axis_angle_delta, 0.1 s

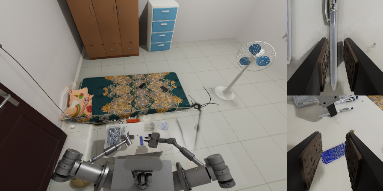R 368 -21 138, 24 74 -62, 95 -31 0, 25. L 418 180 20, 29 1 -96, 5 -100 0, 17. Camera -87 4 1498, 62 1 -79, 3 -100 1

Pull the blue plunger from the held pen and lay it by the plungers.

right position: 0.0 0.0 0.0; gripper: 2.4
left position: 0.0 0.0 -0.2; rotation: -0.22 0.09 -0.97 0.2; gripper: 1.6
